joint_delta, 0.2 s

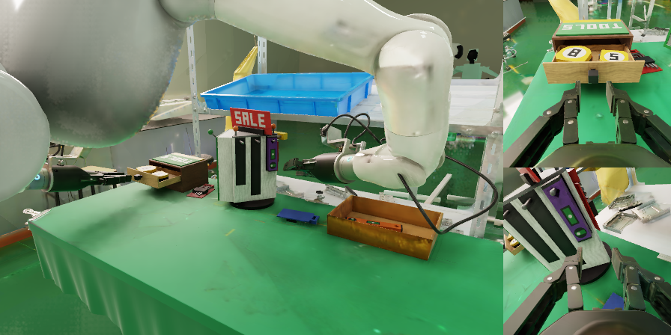R joints 71 -31 -102 55 30 -64 -36, 429 -156 141, 55 79 -28, 68 -61 -40, 38. L joints 19 66 -9 -63 -3 62 71, 255 350 83, 97 -8 -24, -9 -100 -1, 33. Camera -435 -534 422, 82 49 -28, 51 -86 0

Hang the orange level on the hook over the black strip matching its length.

R582519446494448514641501 L500500500500500500500501
